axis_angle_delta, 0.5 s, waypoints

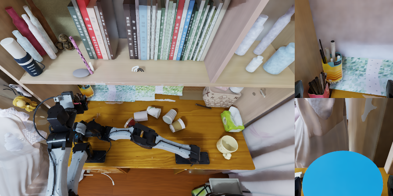R 128 424 64, -1 99 -16, 100 1 1, 91. L 241 344 299, 97 14 -21, 14 -99 0, 86. Camera -150 -37 911, 54 0 -84, 1 -100 1

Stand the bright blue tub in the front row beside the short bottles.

right position: 0.0 1.9 -1.0; rotation: -0.94 0.20 -0.27 1.2; gripper: 9.0
left position: 0.0 0.0 0.0; gripper: 8.7
